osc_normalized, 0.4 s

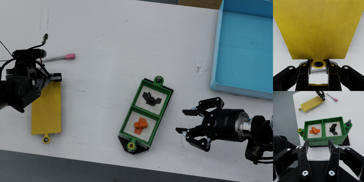R 314 -111 218, 8 72 -68, 94 -29 -19, 52. L 448 337 17, 34 6 -94, -17 98 0, 31. Camera 174 -2 1019, 25 3 -97, 11 -99 0

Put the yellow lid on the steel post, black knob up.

[0.000, 0.000, 0.000, 0.000, 0.000, 0.000, -0.18, -0.003, -0.008, 0.081, 0.002, 0.003, -0.005, 1.00]
